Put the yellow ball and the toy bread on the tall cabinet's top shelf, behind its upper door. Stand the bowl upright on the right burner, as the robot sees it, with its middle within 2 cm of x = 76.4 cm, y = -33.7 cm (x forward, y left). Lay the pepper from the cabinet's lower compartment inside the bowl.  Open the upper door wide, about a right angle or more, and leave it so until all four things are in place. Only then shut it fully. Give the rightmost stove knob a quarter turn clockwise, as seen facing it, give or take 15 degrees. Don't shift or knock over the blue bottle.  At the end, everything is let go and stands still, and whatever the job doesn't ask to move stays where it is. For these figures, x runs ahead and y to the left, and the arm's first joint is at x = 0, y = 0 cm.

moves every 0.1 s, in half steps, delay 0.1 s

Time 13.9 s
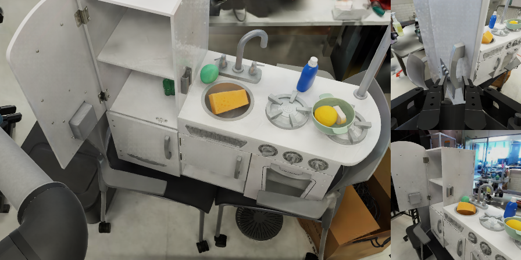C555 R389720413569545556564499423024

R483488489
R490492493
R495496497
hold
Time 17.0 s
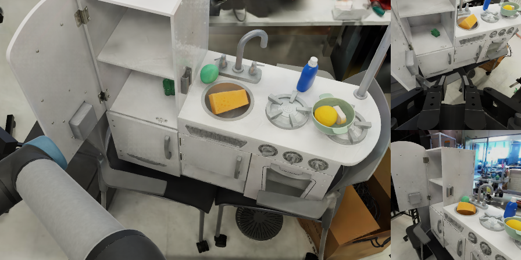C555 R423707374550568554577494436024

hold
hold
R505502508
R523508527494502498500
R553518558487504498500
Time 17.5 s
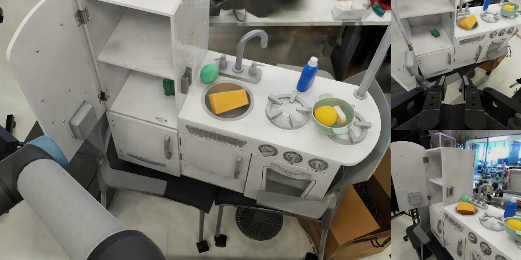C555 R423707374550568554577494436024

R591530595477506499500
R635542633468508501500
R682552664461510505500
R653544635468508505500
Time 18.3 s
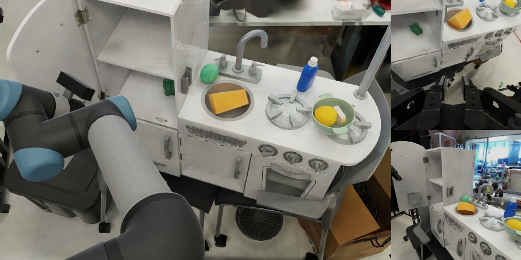C555 R452715400551578535573481435024

R682538602477504514500
R736544614474504519500
R684534584481502514500
R747542594478502519500
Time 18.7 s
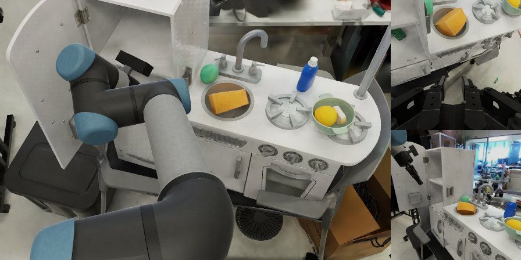C555 R478720415547585524573478435024

R694532569485500516500
R757538575484500521500
R701530555489500517500
R764536553489498521500
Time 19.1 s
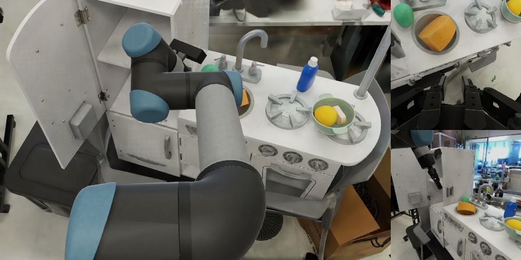C555 R504724425541590516574478437024

R706528539492498516500
R765532532494498520500
R704524521495498516500
R757528512497498519500
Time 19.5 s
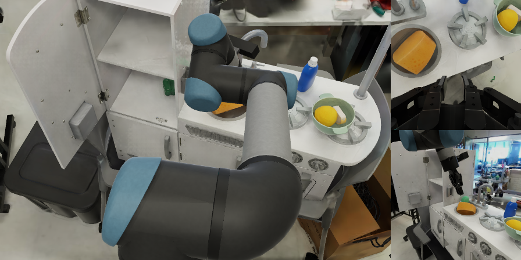C555 R536728431533594512576481438024

R793528498501496520500
R740524494501496517500
R762524480503496517500
R759522466505496515500
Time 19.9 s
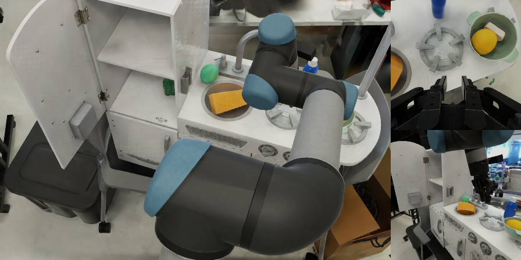C555 R567730431525596512578487439024

R702518472505496510500
R695516465506496509500
R669514464506496509500
R635512469506498506500
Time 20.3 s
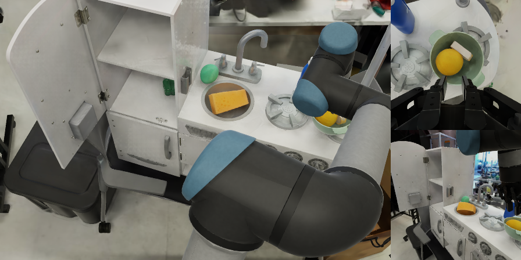C555 R591732428521597514580492440024

R595510479
R558508488
R530506494
R514506500
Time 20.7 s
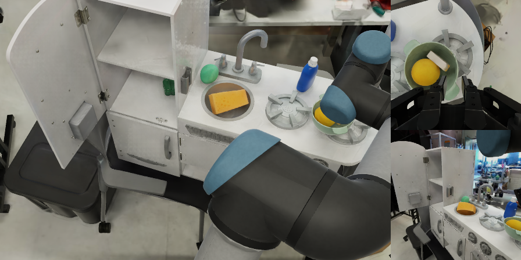C555 R606733424518597517580495441024

R506506502
R503504502
R501504503
hold
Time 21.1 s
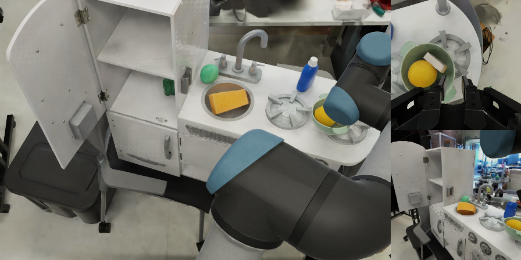C555 R608733424518597517580495441024

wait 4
R500510500500502500500
R500520500501506498500
R502530501501508498500
R504538501501508498500
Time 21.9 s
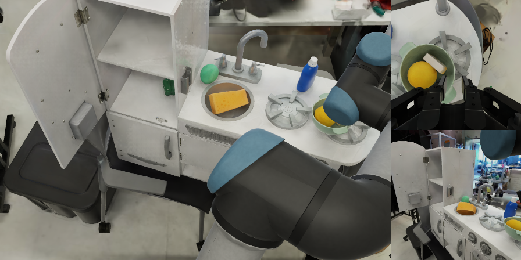C555 R608734424518597517580495440024

R504542501501508498500
R504542501501506498500
R503542502
R503540502
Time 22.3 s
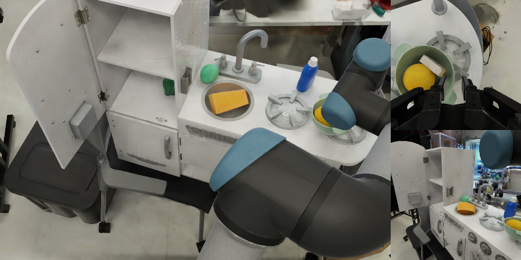C555 R609739425520597517578495438024

R505540503
R505540503
R505540503
R505540503
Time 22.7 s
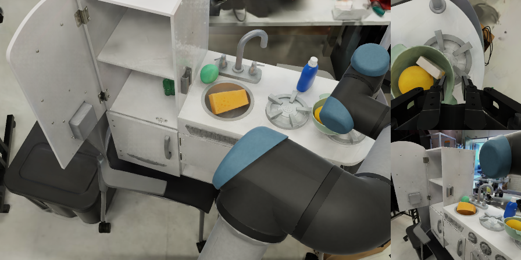C555 R609743425520596517578495437024

R503532502
R503522499
R503514499
R501508498500502500476
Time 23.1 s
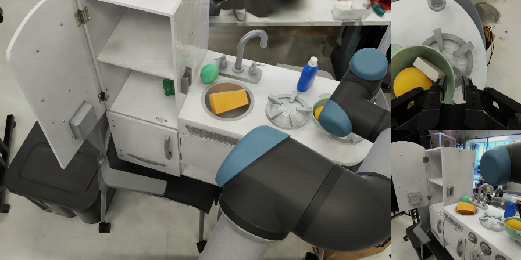C555 R610746426520596517578495437024

R501506498500502500476
R501504498500502500476
R499504497
R502492497502500504488
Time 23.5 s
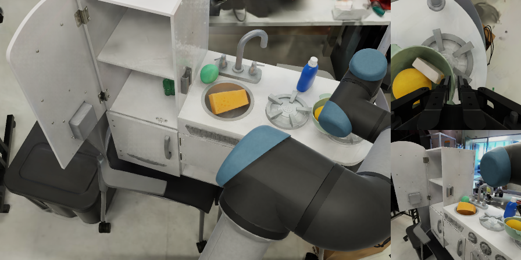C555 R610747426520596517577495437009

R504480498506498509494
R507478500508498510494
R510476499508498510494
R513478502506498509494
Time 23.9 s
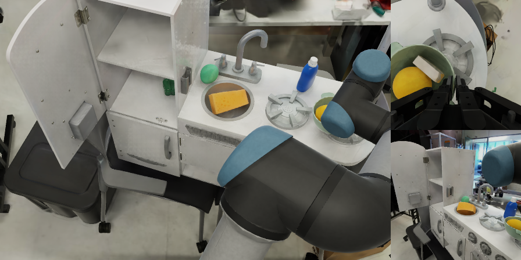C555 R610746426518597519577498437006

R515478503506500506494
R514478504506500506494
R514480504507500504494
R512482503505500503494
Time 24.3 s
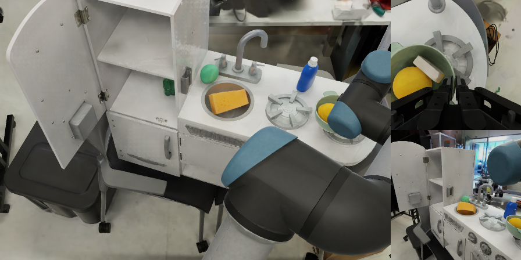C555 R611745426514597521577502437006

R512482503
R511482502503498502494
R509482504
R509484504503498502494
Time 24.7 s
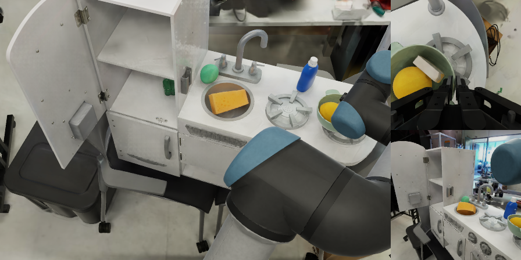C555 R613745426513597522577504437006

R509484504
R509484504505500503494
R509486504
R511486502
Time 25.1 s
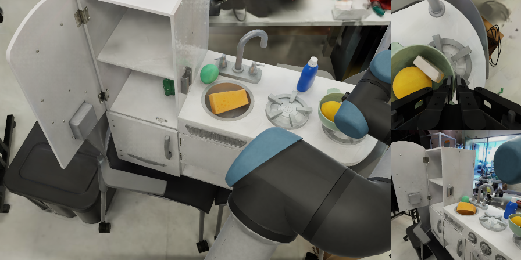C555 R613744426512597523577506437006

R511486502
R511486502503500502494
R509486504
R509488504
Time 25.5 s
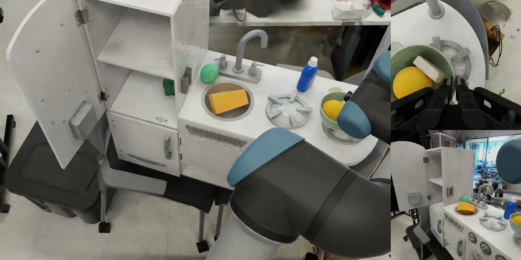C555 R614743426511596524577507437006

R508488503
R506490502
R503492502
R503494502
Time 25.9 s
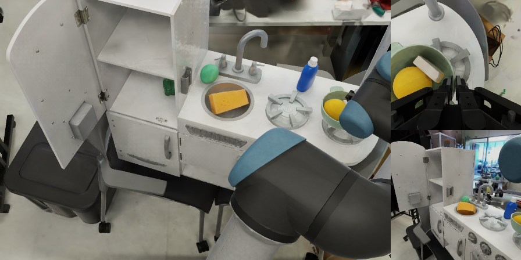C555 R615743426510596525577508437006

R503494502
R503494502
R502496501
hold
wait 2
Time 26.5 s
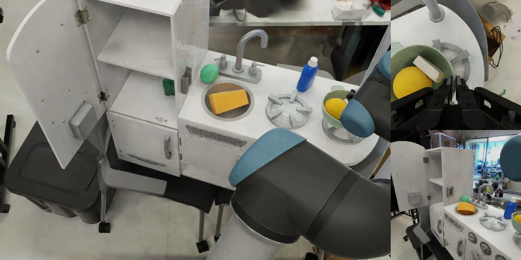C555 R615742427510596525577508437006

hold
R509504501502500501494
R519508503
R528514504
R534518506503500502494
R537522505
R539524506
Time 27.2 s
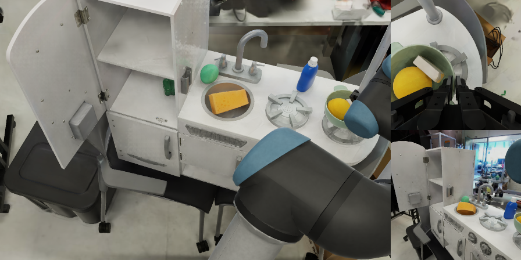C555 R618743427510596526577509437006

R532526506
R523526505
R515528503
R508528503
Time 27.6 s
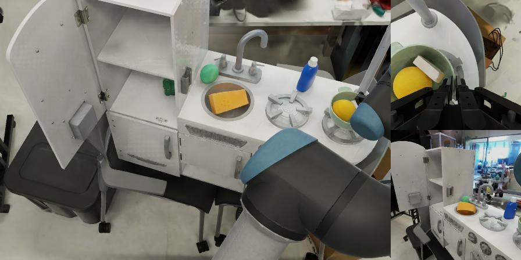C555 R622746428509596526577510437006

R504522501
R502516501
R502510501502502501515
R500508500502502501515
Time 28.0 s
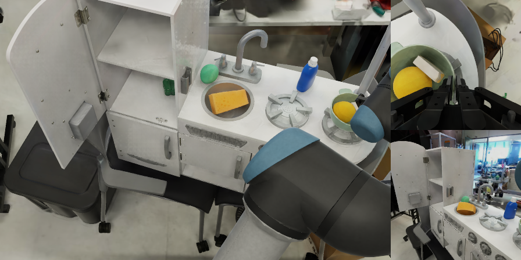C555 R623748428509596527577510437006

R498496496502500501515
R497486493500500500515
R495474490499500502508
R493460488
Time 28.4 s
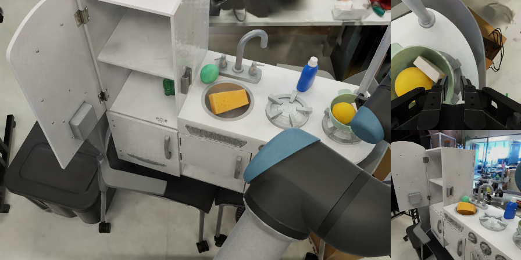C555 R623748428509596527577511437021

R491454492496512502500
R486452496495520504500
R482456505493536507500
R477460514492546509500
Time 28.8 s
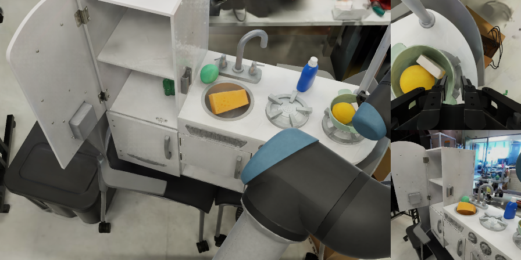C555 R622744427509596526574511434021

R472464520491554511500
R472468525488558511500
R471474526487562513540
R471478526487562513540
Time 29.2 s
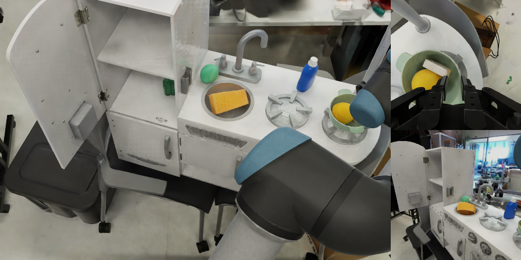C555 R619740428509598520558511419021

R477484521491548511540
R477486521492544509540
R478488519492542509533
R479488517492538509519
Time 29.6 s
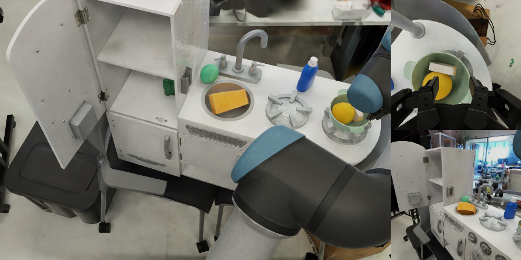C555 R617738431508599514540510409047

R479488517490538508505
R480488516490536508505
R480490516491534506500
R481490514493532507500
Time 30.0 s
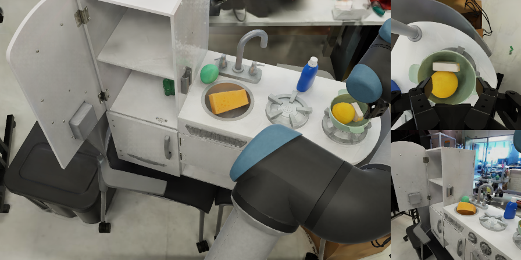C555 R615737433506599509523507403066

R482492512494530506500
R484492513494526506500
R485494512495524504500
R486494510495522504500
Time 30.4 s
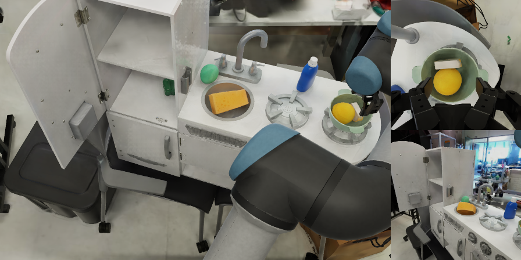C555 R613736434505600506510505401066

R487494508495520504500
R487494508495518504500
R490494508496514502500
R490496508496514502500
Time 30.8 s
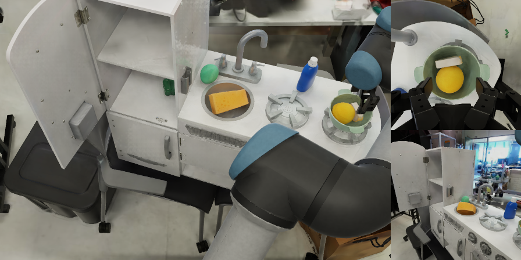C555 R612735435503600504501504400066

R491496506498512503500
R491496506498512503500
R491496506498512503500
R490496508496512502500
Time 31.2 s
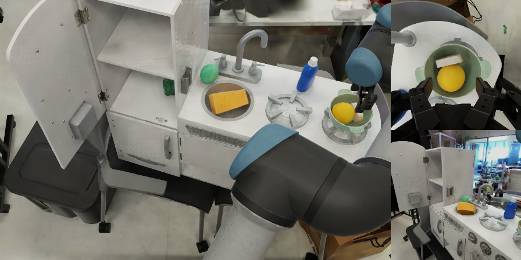C555 R611735436502600503496503400066

R490496508496512502500
R490496508496512502500
R490494508496512502500
R491494506498512503500
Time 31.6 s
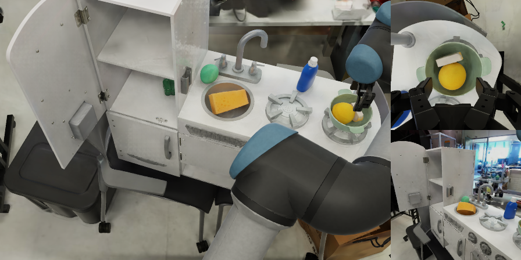C555 R611735437501600501490501400066

R491494506498512503500
R491496506499510502500
R492498505499506502500
R493498503
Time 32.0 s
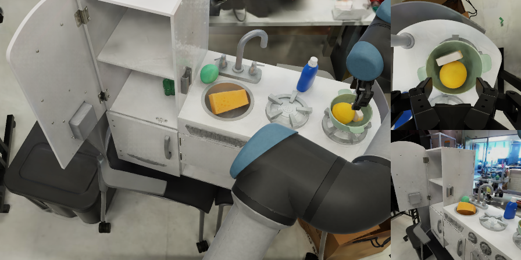C555 R610734437500600500486500401066

R493498503
R494498501
R496498502
hold
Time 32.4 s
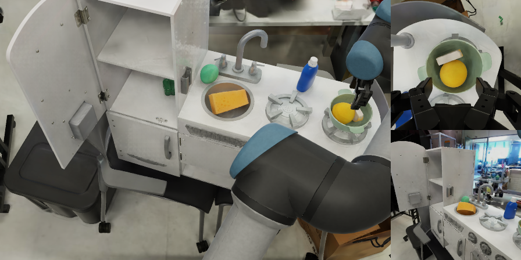C555 R610734438500600500484500401066

hold
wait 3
R501512498
R501522498
R500532500
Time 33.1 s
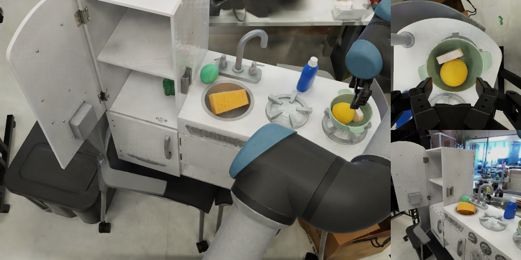C555 R609734438500600500484500401066

R501540498
R501544498
R499548497
R499548497
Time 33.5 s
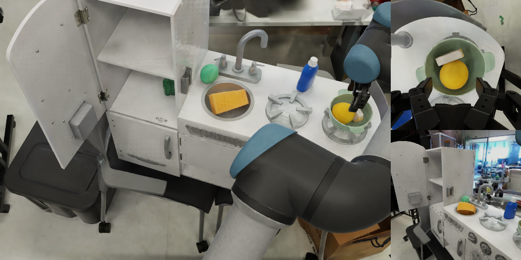C555 R609738438500600500484500401066

R499548497
R499548497
R501548498
R501550498
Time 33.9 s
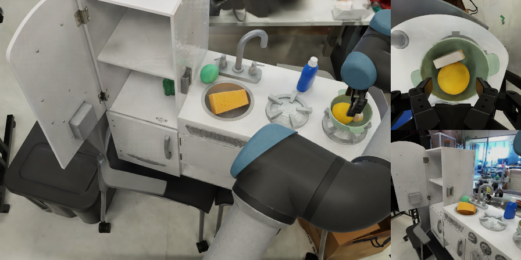C555 R609742438500600500484500401066

R501550498
R499544497
R499540497
R499534497
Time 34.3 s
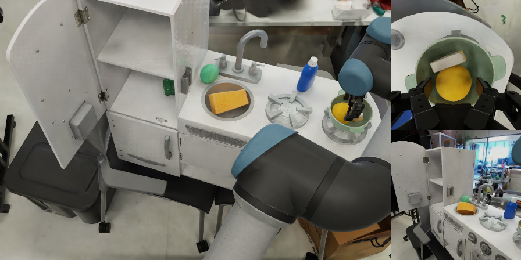C555 R609748438500600500484500401066

R499532497
R499524497
R499518497
R499512497498502499460
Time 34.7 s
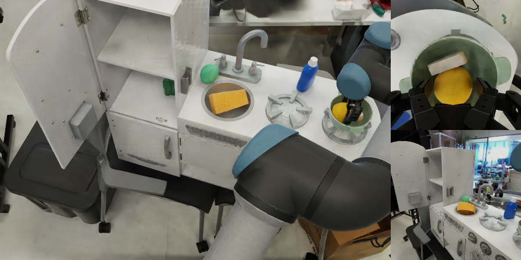C555 R609752438500600500484500401066

R499508497498502499460
R500506500500502500460
hold
R500490500500500500460
